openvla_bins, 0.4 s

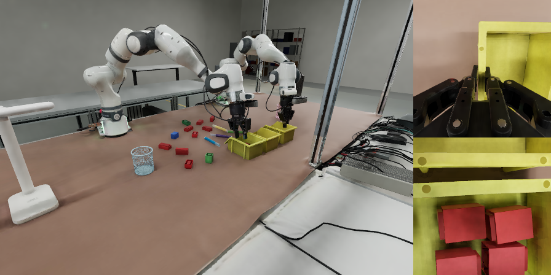R 171 -4 1064, 16 97 19, 59 6 -81, 52. L 464 -72 1261, 4 97 25, -79 18 -59, 10. Camera 505, 0 -92 -40

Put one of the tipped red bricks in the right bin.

56 108 116 146 169 148 215 128 128 128 128 128 128 1
